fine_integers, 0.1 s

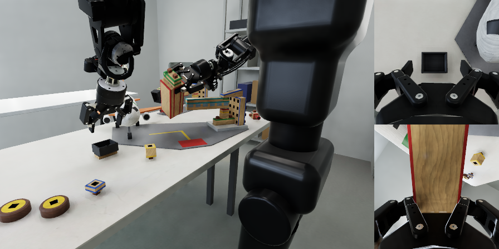R 393 54 211, 28 90 -34, -86 7 -51, 64. L 459 280 97, 49 -4 -87, -4 -100 3, 86. Camera -131 587 296, 62 -73 -29, -77 -64 0
39269,5439,21076,-15573,11711,4640,6420,45927,27951,9678,30030,-415,7884,8646

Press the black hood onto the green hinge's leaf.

39268,5437,21071,-15573,11709,4645,2500,46112,28195,8472,30150,-483,8025,8780
